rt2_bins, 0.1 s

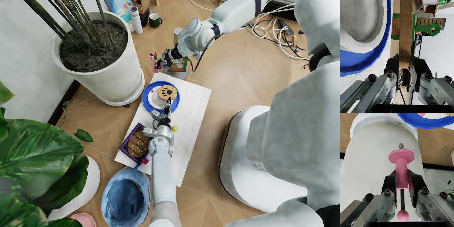R 575 -207 426, 65 16 -74, -24 97 0, 16. L 460 -95 331, 17 -93 -33, 7 -32 94, 14. Camera 357 189 1068, 10 -27 -96, -94 -33 0

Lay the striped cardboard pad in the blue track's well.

0 128 128 128 128 128 128 255 134 131 126 128 128 128 255
